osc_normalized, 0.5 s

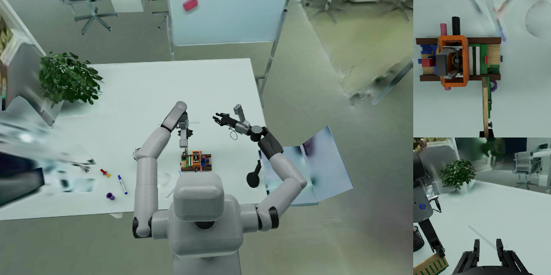R 623 -104 262, 60 79 -15, 77 -61 -16, 26. L 565 83 131, 0 -2 -100, 1 100 -2, 6. Camera -170 4 1345, 51 -3 -86, -6 -100 0

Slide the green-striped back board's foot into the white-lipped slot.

[0.000, 0.000, 0.000, 0.000, 0.000, 0.000, 0.23, -0.061, -0.166, -0.103, 0.014, -0.001, -0.006, 1.00]
